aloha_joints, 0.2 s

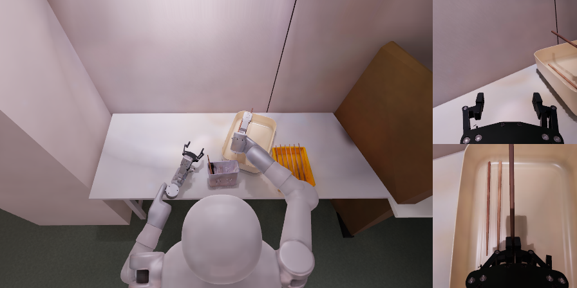R joints 73 19 -71 -68 119 24 -78, 649 -159 115, 60 -22 -77, -35 -94 0, 3. L joints -13 23 26 -94 -11 2 -1, 588 97 137, 90 -43 8, -39 -88 -26, 69. Camera -81 16 1206, 54 -2 -84, -4 -100 0
[-0.224, 0.409, 0.446, -1.641, -0.195, 0.030, -0.025, 1.00, 1.277, 0.333, -1.234, -1.186, 2.079, 0.425, -1.366, 0.05]

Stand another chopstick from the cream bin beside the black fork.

[-0.224, 0.409, 0.446, -1.641, -0.195, 0.030, -0.025, 1.00, 1.278, 0.338, -1.235, -1.189, 2.077, 0.427, -1.364, 0.00]
